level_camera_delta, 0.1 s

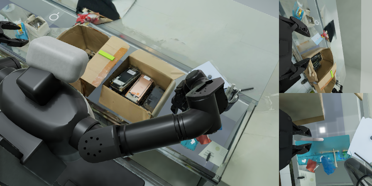R 187 1177 557, 2 100 -2, 77 -3 -64, 29. L -522 942 854, 67 60 44, 56 -1 -83, 92. Camera 1216, 0 87 50, 100 0 0

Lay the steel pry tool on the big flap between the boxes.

R500505500499501499502
